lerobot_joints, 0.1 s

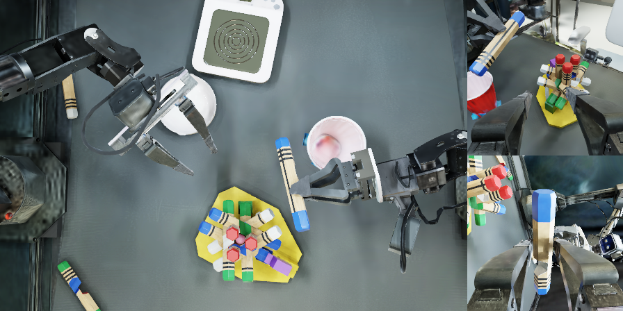R joints -16 -17 56 -52 -39 -35, 0 -64 227, -26 95 -19, 22 25 94, 22. L joints 40 3 33 -79 77 125, 47 83 213, -71 -66 -26, -68 74 -3, 37. Camera 7 -5 863, 7 6 -100, 0 -100 -6
{"right_j1.pos": -16.3, "right_j2.pos": -17.3, "right_j3.pos": 55.6, "right_j4.pos": -52.5, "right_j5.pos": -39.3, "right_j6.pos": -34.6, "right_grip.pos": 34, "left_j1.pos": 40.0, "left_j2.pos": 2.7, "left_j3.pos": 32.9, "left_j4.pos": -79.2, "left_j5.pos": 77.4, "left_j6.pos": 124.8, "left_grip.pos": 59}

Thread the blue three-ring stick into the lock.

{"right_j1.pos": -17.8, "right_j2.pos": -13.4, "right_j3.pos": 51.8, "right_j4.pos": -57.9, "right_j5.pos": -45.3, "right_j6.pos": -28.4, "right_grip.pos": 0, "left_j1.pos": 40.8, "left_j2.pos": 10.5, "left_j3.pos": 24.4, "left_j4.pos": -80.0, "left_j5.pos": 84.5, "left_j6.pos": 128.0, "left_grip.pos": 61}
